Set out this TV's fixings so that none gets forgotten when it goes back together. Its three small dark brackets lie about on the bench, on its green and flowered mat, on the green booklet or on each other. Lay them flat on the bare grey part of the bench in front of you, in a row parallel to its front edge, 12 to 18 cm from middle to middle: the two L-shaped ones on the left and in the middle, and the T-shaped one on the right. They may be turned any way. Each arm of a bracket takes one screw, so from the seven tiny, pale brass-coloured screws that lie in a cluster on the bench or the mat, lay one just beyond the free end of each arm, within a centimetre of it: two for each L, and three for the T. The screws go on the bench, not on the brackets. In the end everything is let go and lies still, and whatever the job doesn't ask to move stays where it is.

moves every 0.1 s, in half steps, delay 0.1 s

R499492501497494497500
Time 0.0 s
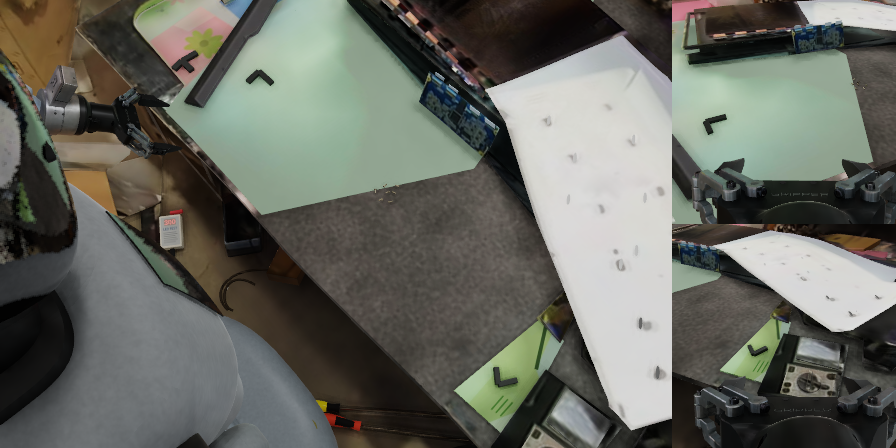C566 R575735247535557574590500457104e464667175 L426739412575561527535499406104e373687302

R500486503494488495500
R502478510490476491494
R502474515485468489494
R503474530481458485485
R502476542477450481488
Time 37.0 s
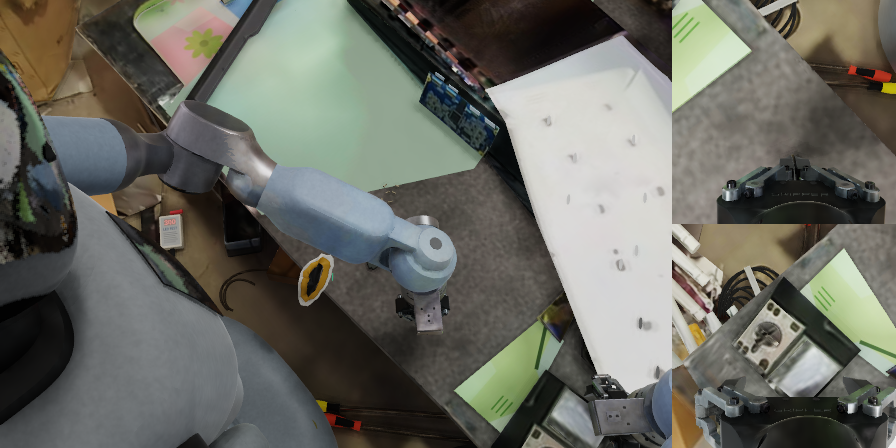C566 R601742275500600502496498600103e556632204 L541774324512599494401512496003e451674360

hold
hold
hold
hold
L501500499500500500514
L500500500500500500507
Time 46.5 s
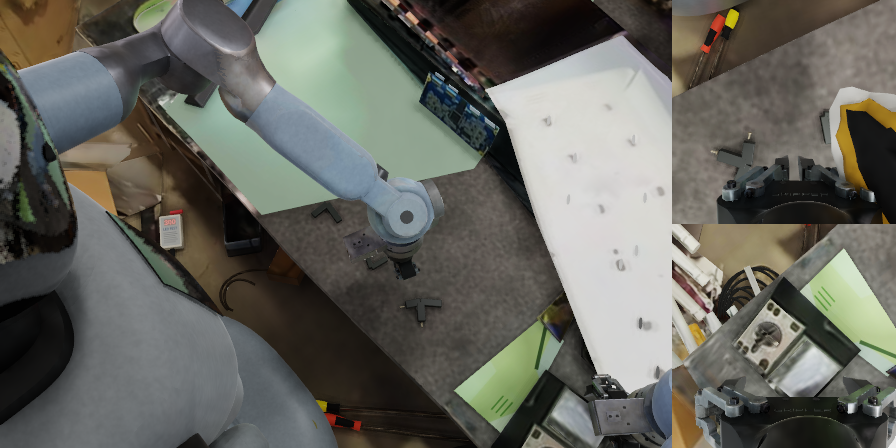C566 R601742275500600502496498600103e556632204 L531765351511599504464500593011e453648384

L497500622504480493500
L491506628505480494500
L491516614503480494500
L494518601503482494500
L496524578503484497500
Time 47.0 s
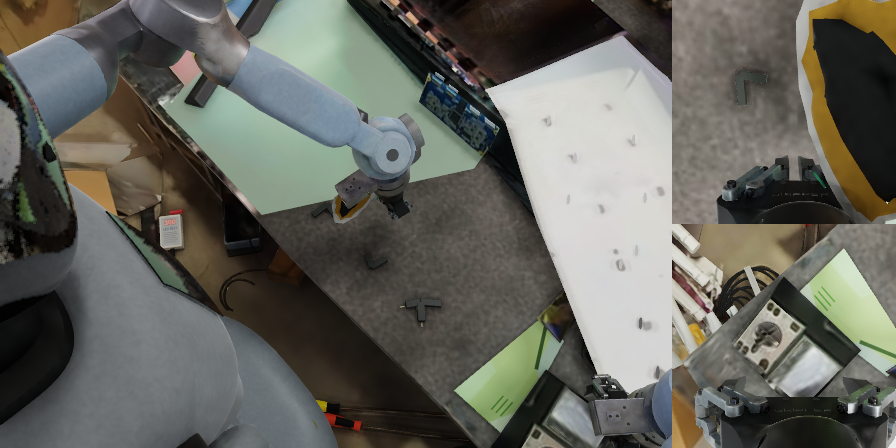C566 R601742275500600502496498600103e556632204 L530766380516598509449500586011e444644390

L495528558503486497500
L497528533501492499500
L496524513500494500500
L500514503
L501508496
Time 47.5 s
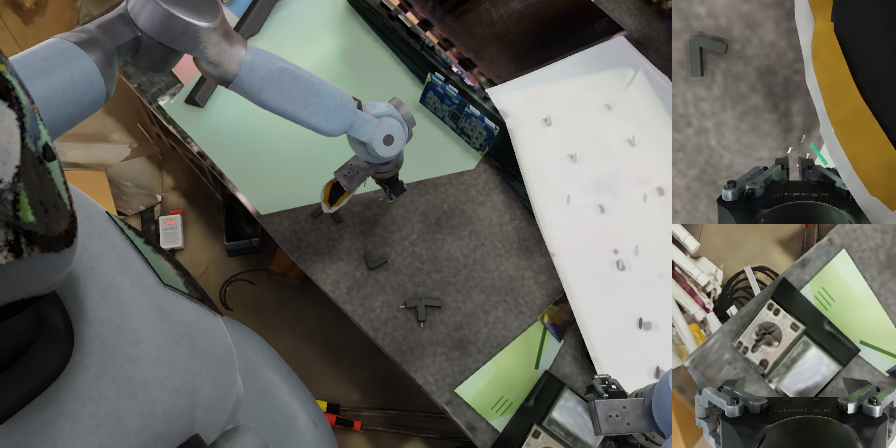C566 R601742275500600502496498600103e556632204 L529771392517598512441500581011e443646390

L501502496
L503502494
L501502496
L501502496
L501502496
L501502496
L501502496
L501502496
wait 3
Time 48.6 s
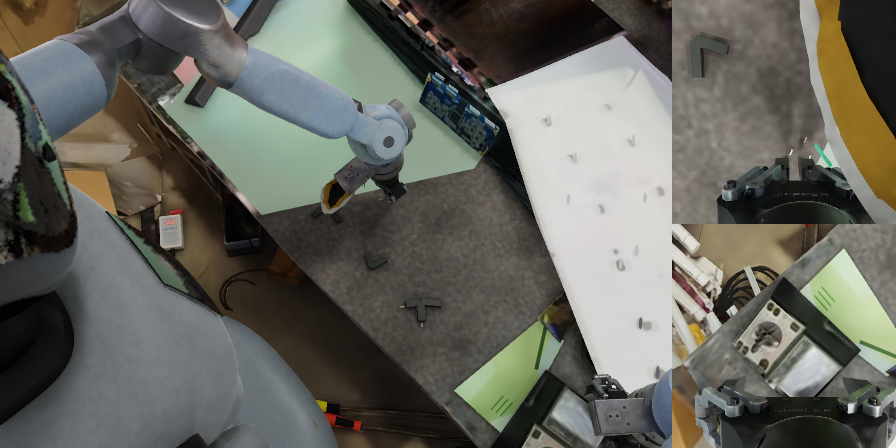C566 R601742275500600502496498600103e556632204 L529772391517598512441500581011e443647389

hold
L500508500
L500514500
L499516501
L499514501
L496510502
L496506502
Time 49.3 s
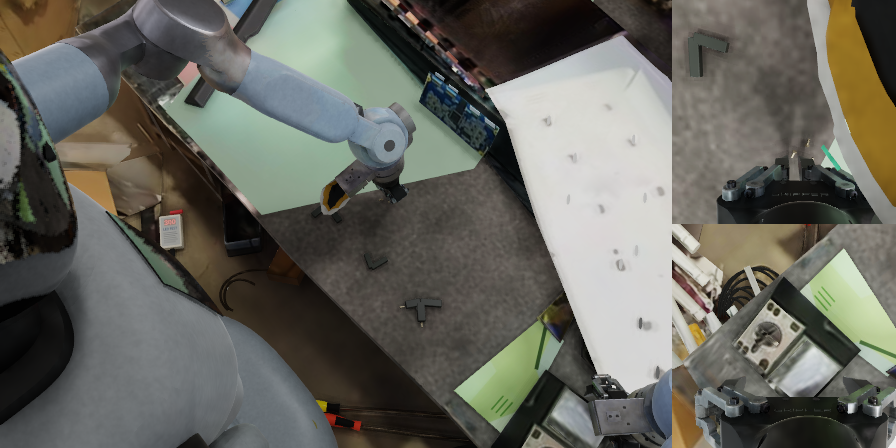C566 R601742275500600502496498600103e556632204 L530774391517598512441501580011e444648388

L497504503500500500495
L499502501501500499495
L497502500500500500495
L494502500e506492503
L494502503e506492503
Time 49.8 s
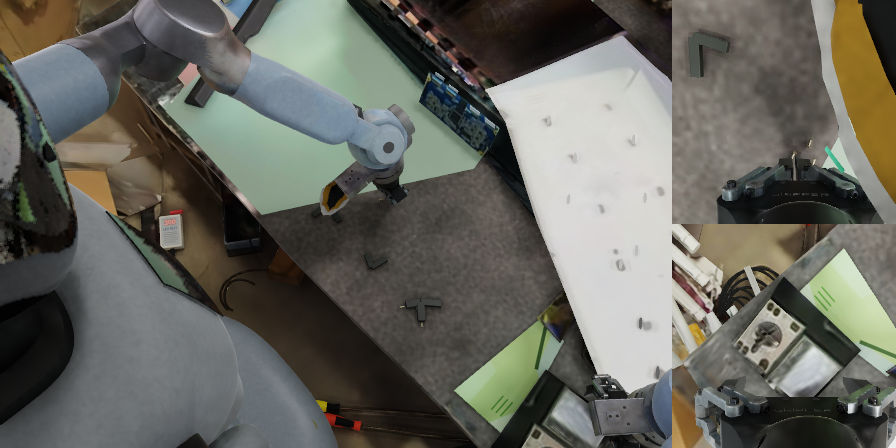C566 R601742275500600502496498600103e556632204 L530775391518598511440501580005e444648388

L496502504
L496488504501502501508
L494476503
L508460483499510499500
L518452462497520497500
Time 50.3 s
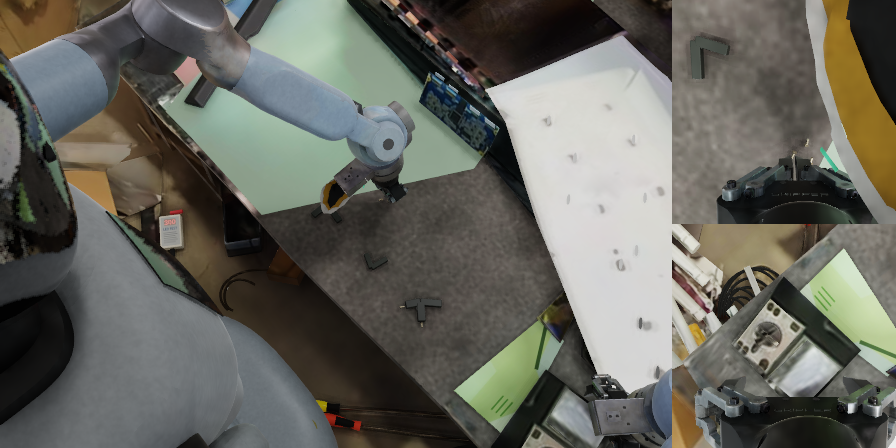C566 R601742275500600502496498600103e556632204 L529772390517598511442501581005e444646389

L535456429496530496500
L543468406496534496500
L548482386494534497500
L549490382494534497500
L549498388494534497500
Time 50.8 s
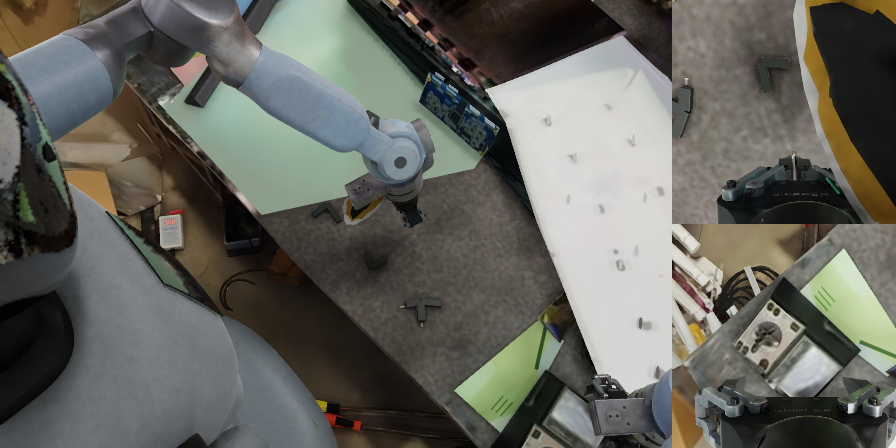C566 R601742275500600502496498600103e556632204 L539764369522597501465507593005e450642388

L548504389494532497500e562496462
L544510402496530496500e559498459
L540514415497528497500
L530520435499524499500
L525524444499522499500
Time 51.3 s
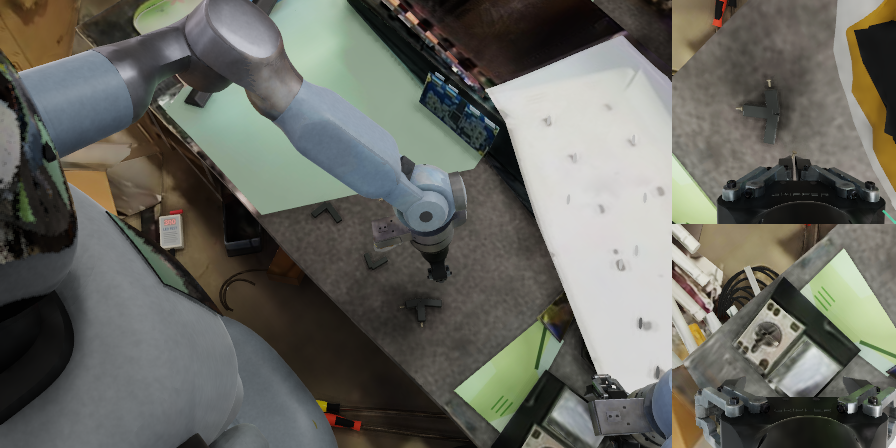C566 R601742275500600502496498600103e556632204 L552765341524596489493513599005e463643378

L511528467497516500500
L506528484499512499500
L499528504501506501500
L494528503
L493522505
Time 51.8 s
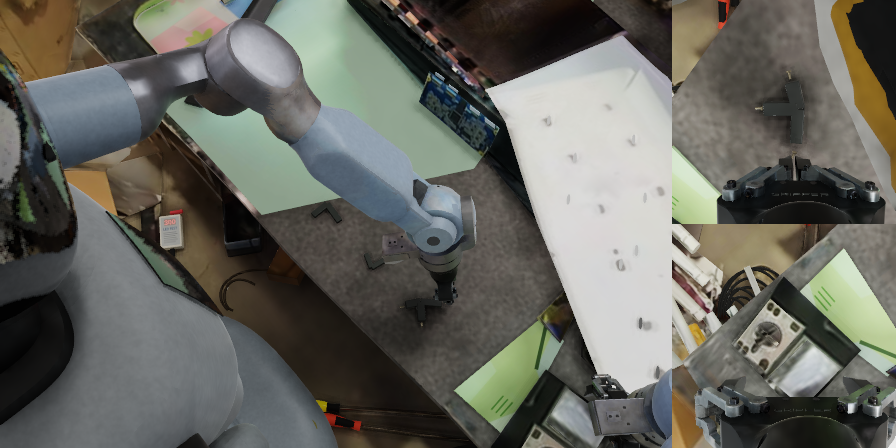C566 R601742275500600502496498600103e556632204 L555771334524596485504515599005e469646371

L493516505
L494510503
L496506502
L496504502
L497502503
